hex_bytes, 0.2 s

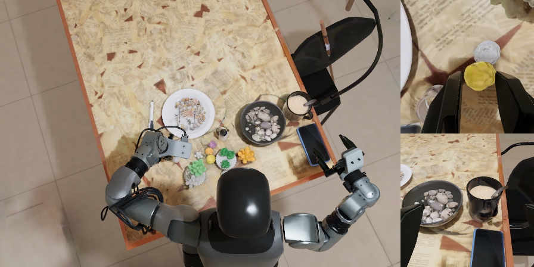R 367 1102 264, -43 27 86, 90 4 43, 82. L -96 1266 273, 24 97 -1, -17 3 -98, 25. Camera 1311, 0 97 26, 100 0 0

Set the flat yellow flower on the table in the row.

8008008008008008000006DA8BB7B68A283D5BDFFF
